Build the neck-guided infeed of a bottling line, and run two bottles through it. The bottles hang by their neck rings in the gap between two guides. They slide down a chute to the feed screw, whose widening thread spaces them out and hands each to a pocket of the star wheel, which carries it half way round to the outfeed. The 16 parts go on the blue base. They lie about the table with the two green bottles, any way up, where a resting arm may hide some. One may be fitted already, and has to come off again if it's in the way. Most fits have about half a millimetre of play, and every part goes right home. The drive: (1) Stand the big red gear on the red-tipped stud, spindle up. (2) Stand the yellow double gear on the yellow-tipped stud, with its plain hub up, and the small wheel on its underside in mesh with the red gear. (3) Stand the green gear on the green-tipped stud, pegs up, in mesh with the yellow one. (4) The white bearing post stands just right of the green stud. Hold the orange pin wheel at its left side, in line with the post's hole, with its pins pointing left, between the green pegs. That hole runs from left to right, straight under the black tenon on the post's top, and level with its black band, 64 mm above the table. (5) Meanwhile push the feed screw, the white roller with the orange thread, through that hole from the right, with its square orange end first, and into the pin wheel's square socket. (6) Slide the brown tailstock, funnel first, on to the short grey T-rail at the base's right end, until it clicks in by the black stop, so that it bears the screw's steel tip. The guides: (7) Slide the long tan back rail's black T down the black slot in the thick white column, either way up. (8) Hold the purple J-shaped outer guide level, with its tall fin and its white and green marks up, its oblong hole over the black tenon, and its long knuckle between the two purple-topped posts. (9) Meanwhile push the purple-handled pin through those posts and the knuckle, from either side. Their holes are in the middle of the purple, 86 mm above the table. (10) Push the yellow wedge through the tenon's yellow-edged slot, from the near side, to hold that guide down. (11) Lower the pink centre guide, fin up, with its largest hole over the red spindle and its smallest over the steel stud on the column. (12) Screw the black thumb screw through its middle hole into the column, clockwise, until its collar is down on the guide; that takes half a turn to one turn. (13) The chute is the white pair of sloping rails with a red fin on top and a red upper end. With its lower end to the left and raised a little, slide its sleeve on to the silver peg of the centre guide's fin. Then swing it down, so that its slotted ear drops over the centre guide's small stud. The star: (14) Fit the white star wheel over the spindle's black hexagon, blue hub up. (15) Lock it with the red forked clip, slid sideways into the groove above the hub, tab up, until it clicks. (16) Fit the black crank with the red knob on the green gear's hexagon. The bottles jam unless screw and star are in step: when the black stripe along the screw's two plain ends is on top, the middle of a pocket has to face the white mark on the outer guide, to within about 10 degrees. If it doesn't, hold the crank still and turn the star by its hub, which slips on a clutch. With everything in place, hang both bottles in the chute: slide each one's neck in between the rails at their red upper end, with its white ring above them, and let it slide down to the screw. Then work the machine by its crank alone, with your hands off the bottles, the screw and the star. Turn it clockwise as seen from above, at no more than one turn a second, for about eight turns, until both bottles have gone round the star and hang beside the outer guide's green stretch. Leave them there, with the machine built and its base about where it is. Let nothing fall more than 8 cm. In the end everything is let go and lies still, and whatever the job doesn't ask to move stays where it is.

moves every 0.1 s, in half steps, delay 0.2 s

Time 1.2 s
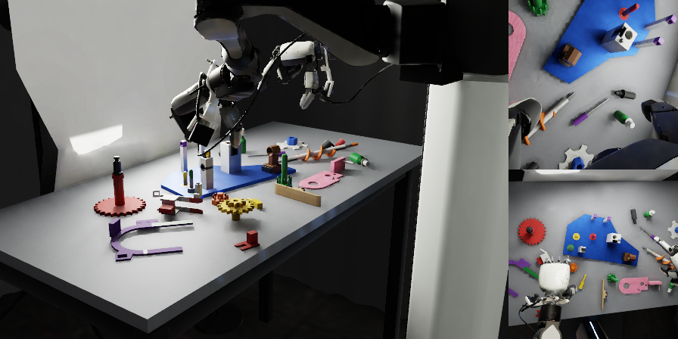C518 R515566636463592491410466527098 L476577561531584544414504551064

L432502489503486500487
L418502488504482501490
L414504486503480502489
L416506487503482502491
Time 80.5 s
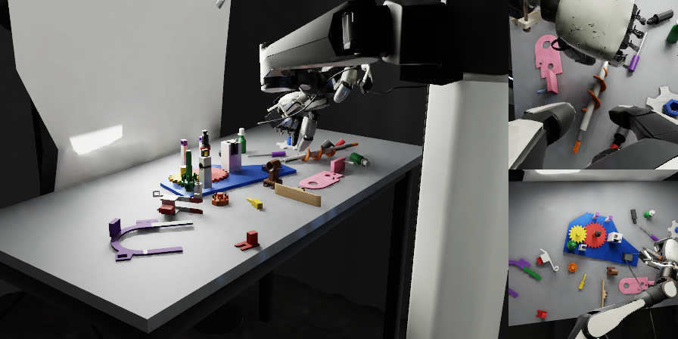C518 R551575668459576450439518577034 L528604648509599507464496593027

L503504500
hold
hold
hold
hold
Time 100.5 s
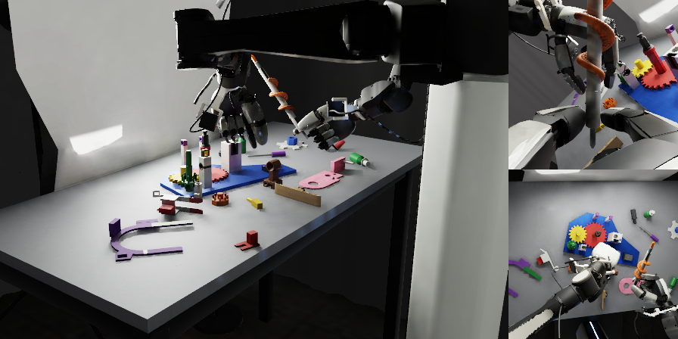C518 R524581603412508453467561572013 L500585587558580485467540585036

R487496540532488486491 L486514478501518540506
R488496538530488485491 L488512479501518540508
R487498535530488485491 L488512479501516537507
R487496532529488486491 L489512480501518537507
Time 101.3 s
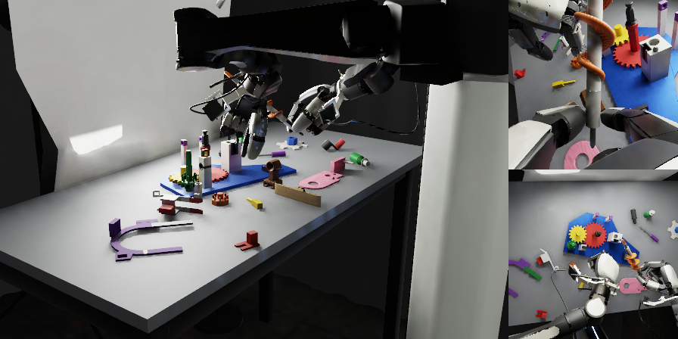C518 R521584614432553449461533586013 L494590579506598481470520593042

R485500521528486485491 L492514480501518537500
R482500519528486485491 L491514479501518537500
R482502519528486485491 L489514477502516538500
R481502521528486485491 L487516476502516538500
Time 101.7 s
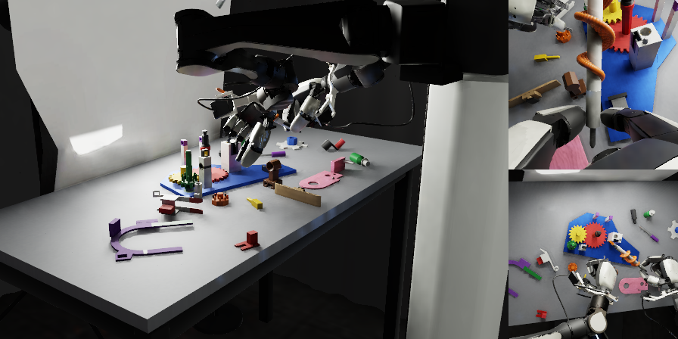C518 R520585619446572457455518588013 L491592576477596483476511596042

R482504522529486484491 L489516477501516537500
R481506521528486485491 L485518477499516539500
R480508518528486485491 L482520477501516540500
R485522507529484484491 L482526480501516537500
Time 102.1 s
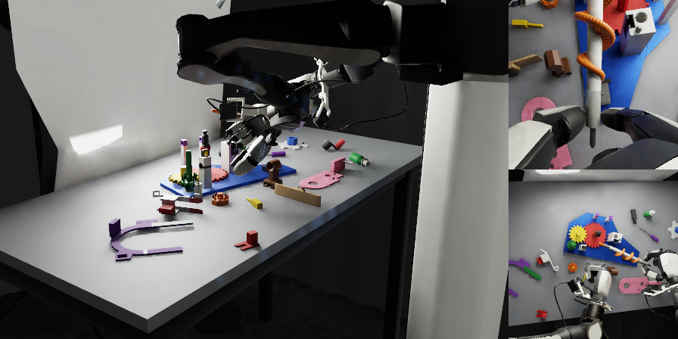C518 R518586625460587470447505585013 L488595572451587488484504599042

R488534499527484482491 L483532486501514537500
R493542490522486483491 L486530492501512530500
R493542485515490489491 L492526497499510522500
R495532487507492493491 L493516500500506514500
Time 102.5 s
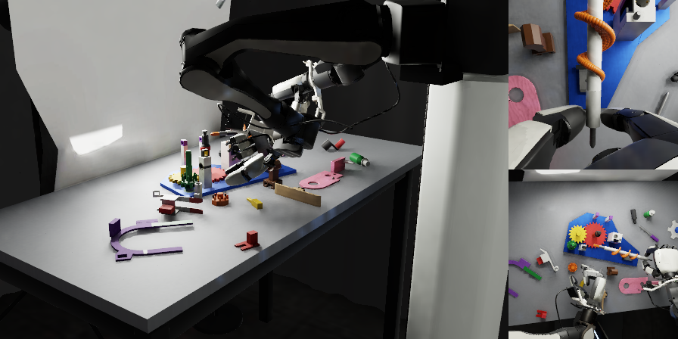C518 R516589628473595486440495579013 L485600568430572495493500600042

R498528489502496497491 L494514501500502507500
R497524493 L496512499
R501522496 L496510499500500503500
R501520496 L496510499
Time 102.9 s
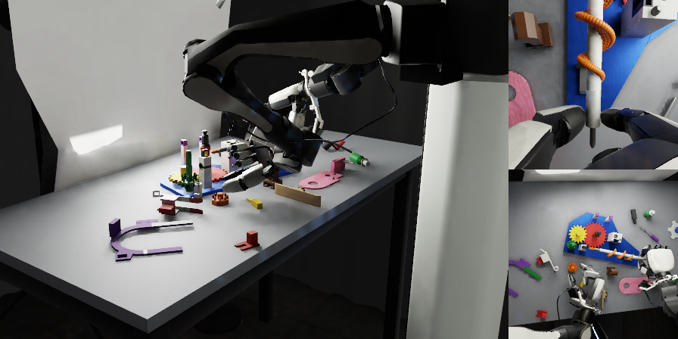C518 R515595627476597490436493577013 L483603568424565498497500600042

R500518497 L498512499
R501516498 L498510499
R501516498 L497508500
R501512498 L497504500
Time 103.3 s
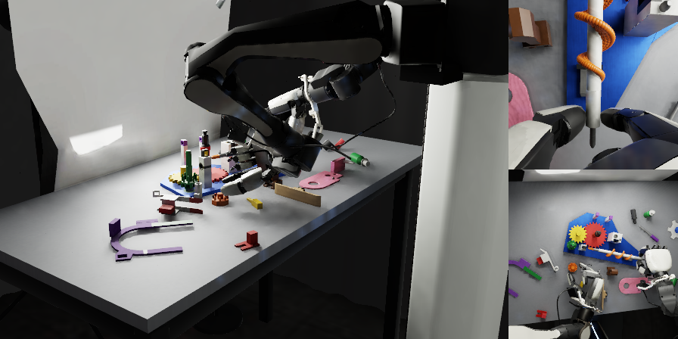C518 R515597626477597490436493577013 L483605568423564498497500600042

R501510498
R501508498
R502506501
R502504501
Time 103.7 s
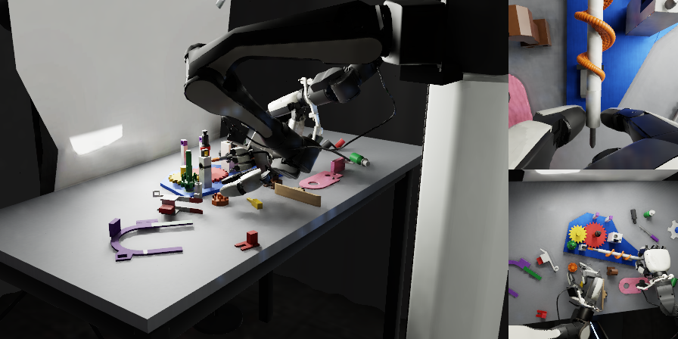C518 R514599626477597490436493577013 L482605568423564498497500600042

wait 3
L496512499500502500506
L491522499500502500506
L491520499498500499505
L491516499
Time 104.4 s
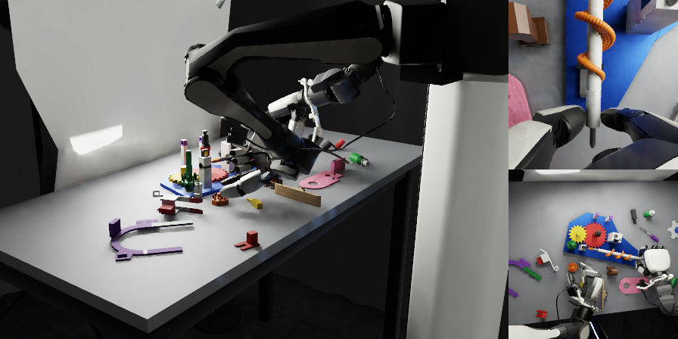C518 R515599626477597490436493577013 L482607568423564499498499600043

L493514500
L493512500
L494510501
L494510501
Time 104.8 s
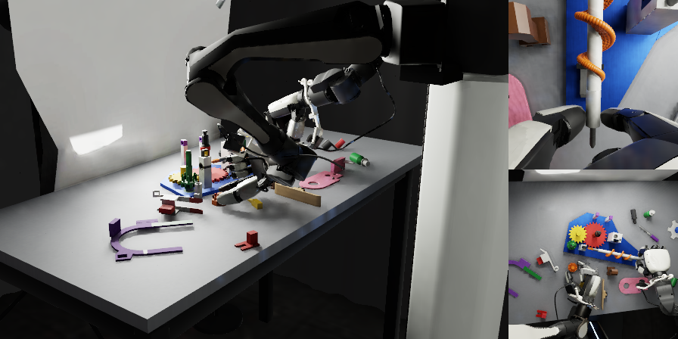C518 R515599626477597490436493577013 L480610568424565498497500600044

L494510501
L496510499
L497506500
L497506500
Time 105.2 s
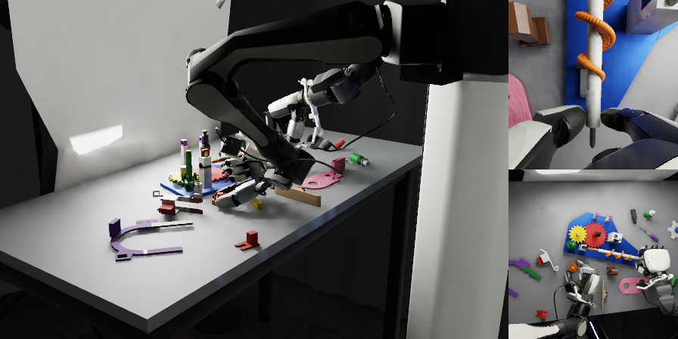C518 R515600626477597490436493577013 L479612568424565498497500600044

L498506499500500500460
L500506497500500500460
L500504497500500500469
L501504498498500499469
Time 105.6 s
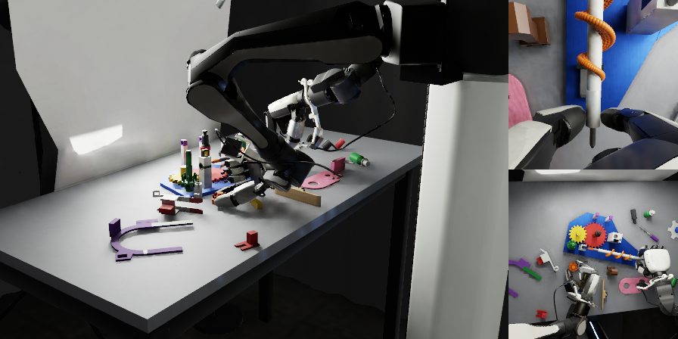C518 R515600626477597490436493577013 L479612569423564499498499600036

L501504498498500499469
hold
L501504498
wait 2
L498478499
L497452500
L503434500494508488490
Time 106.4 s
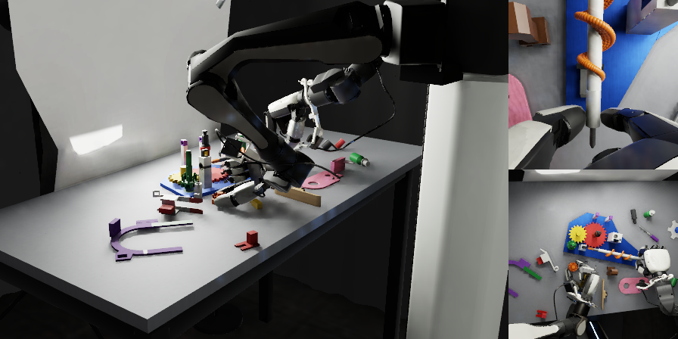C518 R515600626477597490436493577013 L479612568423564499498499600036

L503424502491516479490
L512442494487520474490
L520464485486520475490
L528478481484520474490
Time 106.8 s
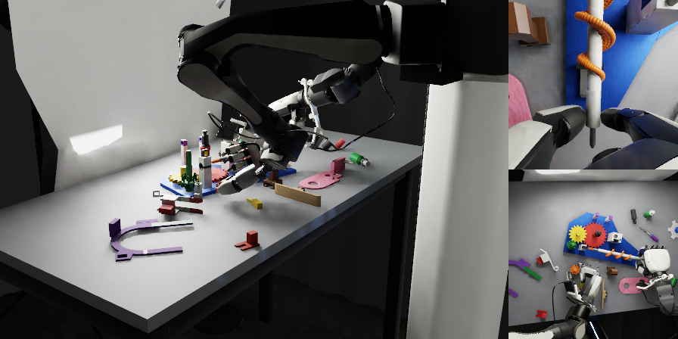C518 R515600626477597490436493577013 L481604568432573499506507600036

L533482481484520471490
L530480485486518471490
L526482484486516471490
L523484485489516470490
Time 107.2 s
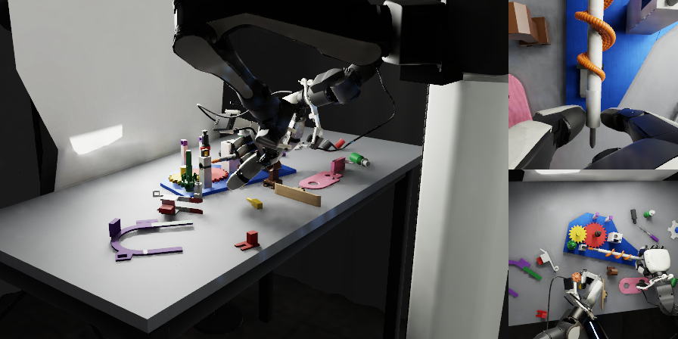C518 R515600626477597490436493577013 L489601564449586497522516596036

L522486486490514469490
L518484488490516473490
L517486490490516473490
L520488489489516470490
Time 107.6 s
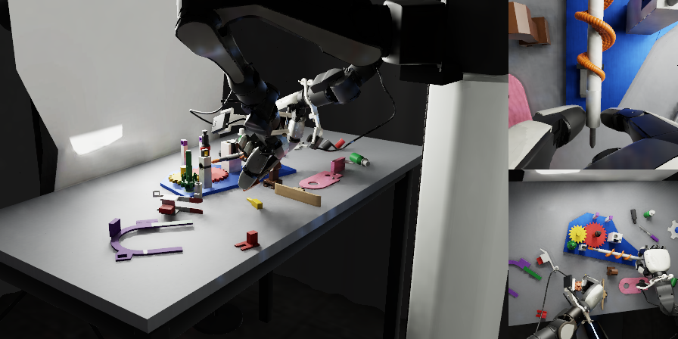C518 R515600626477597490436493577013 L497600560473596492539518590036

L521490488488516469490
L523490489488516469490
L523492492489518470490
L525494493490518469490
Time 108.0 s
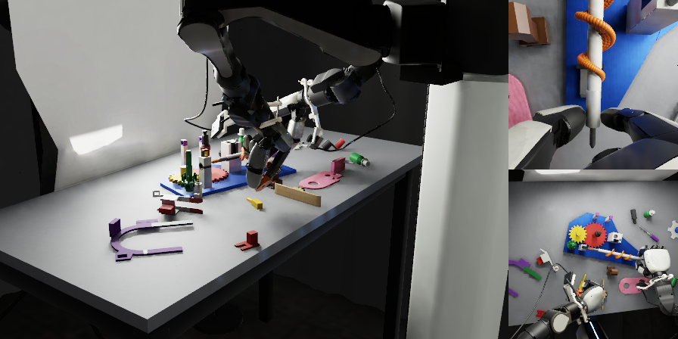C518 R515600626477597490436493577013 L502599557493599485551516585036

L526494491489518468490
L525496488488518469490
L524498487488518469490
L523508489486518468490
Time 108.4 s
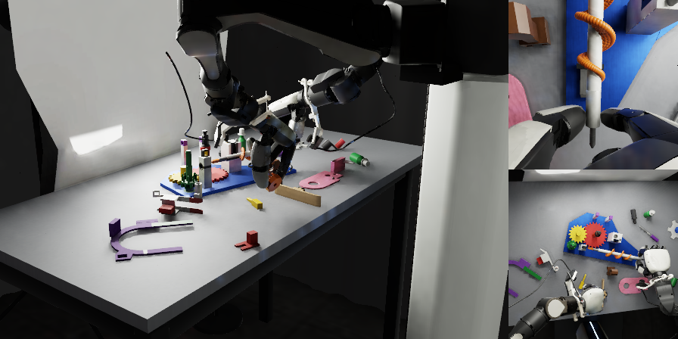C518 R515600626477597490436493577013 L508597554514596476564510576036

L520516492485518470490
L510530497484514474490
L503534502486510478490
L498528503490506486490
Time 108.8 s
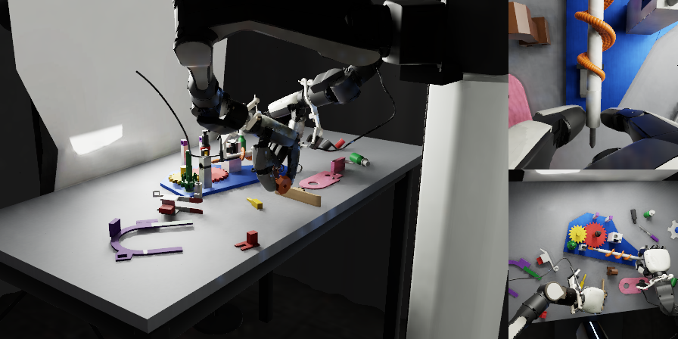C518 R515600626477597490436493577013 L513599551531588463574502567036

L498524503496504495490
L498522503
L496518502
L496518502
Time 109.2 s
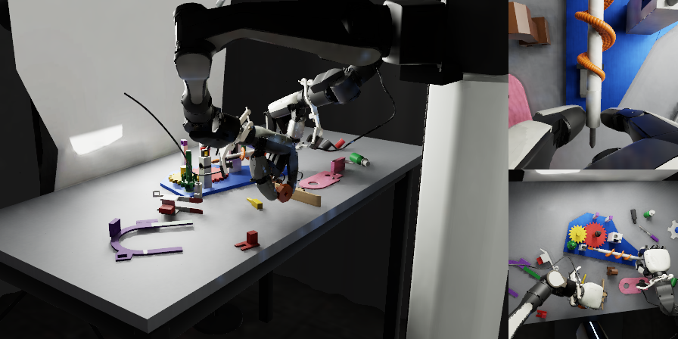C518 R515600626477597490436493577013 L513603551538582456576499565036

L495518504
L496514502
L496510502
L496510502
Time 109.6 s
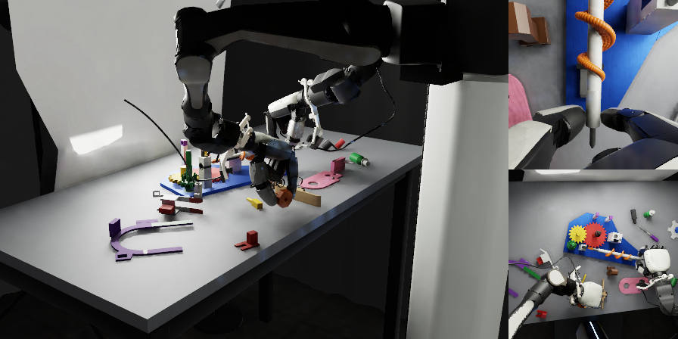C518 R515600626477597490436493577013 L513606551538581456576499564036

L496510502
L496510502
L496508502
L497504500
